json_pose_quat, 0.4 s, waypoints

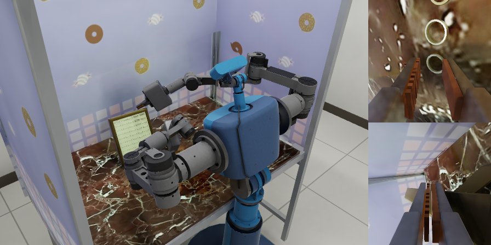R 576 104 231, 47 74 -49, -27 -41 -87, 2. L 459 22 24, 49 -18 -85, -80 29 -52, 17. Camera -654 850 1108, 63 -53 -56, -64 -76 0
{"right": {"position": [0.576, 0.104, 0.231], "rotation": [0.486, -0.827, 0.245, -0.139], "gripper": 0.002}, "left": {"position": [0.459, 0.022, 0.024], "rotation": [0.156, -0.553, 0.788, -0.222], "gripper": 0.017}}

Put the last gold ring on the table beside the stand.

{"right": {"rotation": [0.485, -0.828, 0.244, -0.139]}, "left": {"position": [0.457, 0.022, 0.033]}}
